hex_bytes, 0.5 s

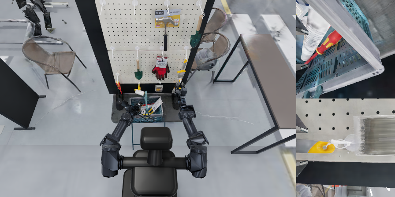R 294 1204 881, -3 0 100, 100 0 3, 46. L -48 1403 753, 34 73 59, 41 -68 61, 50. Camera 1515, 1 86 52, 100 -2 0

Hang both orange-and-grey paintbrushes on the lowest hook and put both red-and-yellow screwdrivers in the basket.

8DC7F144D80480A7FF8EB8A39593F9842903A60799
